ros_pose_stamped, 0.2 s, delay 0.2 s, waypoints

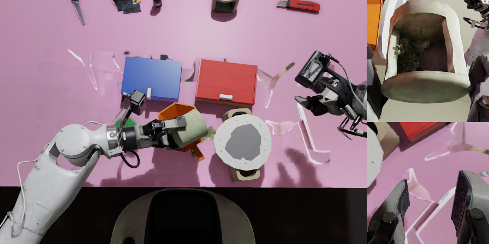R 435 -275 204, 33 47 -82, 82 -58 0, 42. L 344 10 163, 21 -97 -12, 26 -6 96, 78. Camera 229 3 925, 17 0 -98, 2 -100 0
right_pose: {position: {x: 0.4349, y: -0.2748, z: 0.2037}, orientation: {x: -0.847, y: -0.437, z: -0.268, w: 0.139}}
right_gripper: {position: 0.0420}
left_pose: {position: {x: 0.3442, y: 0.0096, z: 0.1626}, orientation: {x: 0.729, y: 0.169, z: -0.010, w: 0.663}}
left_gripper: {position: 0.0784}

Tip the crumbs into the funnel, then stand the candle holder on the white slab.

right_pose: {position: {x: 0.4352, y: -0.2749, z: 0.2040}, orientation: {x: -0.847, y: -0.437, z: -0.267, w: 0.139}}
right_gripper: {position: 0.0427}
left_pose: {position: {x: 0.3537, y: 0.0158, z: 0.1651}, orientation: {x: 0.668, y: 0.280, z: -0.093, w: 0.683}}
left_gripper: {position: 0.0380}
